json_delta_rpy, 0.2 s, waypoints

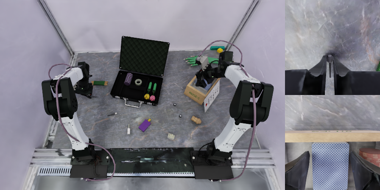R 431 -305 85, 45 48 -75, 76 -65 4, 70. L 364 379 17, -1 34 -94, 100 -1 -1, 10. Camera -112 15 859, 49 3 -87, 1 -100 -3

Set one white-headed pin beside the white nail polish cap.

{"right": {"position": {"x": 1.2, "y": -0.6, "z": 51.8}, "rotation": {"roll": 0.0, "pitch": -0.1, "yaw": 0.0}}, "left": {"position": {"x": -0.9, "y": -0.6, "z": 7.1}, "rotation": {"roll": -0.1, "pitch": 0.0, "yaw": -0.4}, "grip": 0.00}}
